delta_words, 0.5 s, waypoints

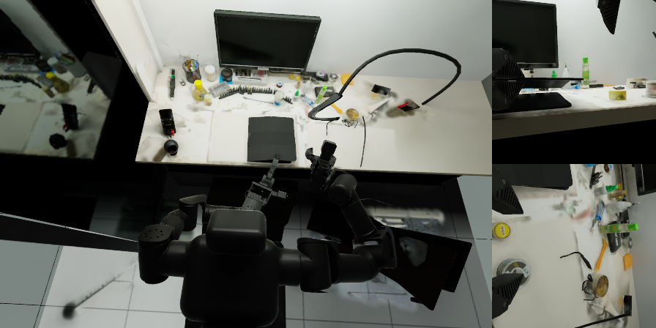R 363 1053 482, 23 67 71, 95 0 -31, 77. L 172 1130 489, 38 1 92, -3 100 0, 2. Camera 1170, 1 93 37, 100 -2 0

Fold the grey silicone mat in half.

R right 0 open 1 L right 1 up 3 tipaway 0 open 15
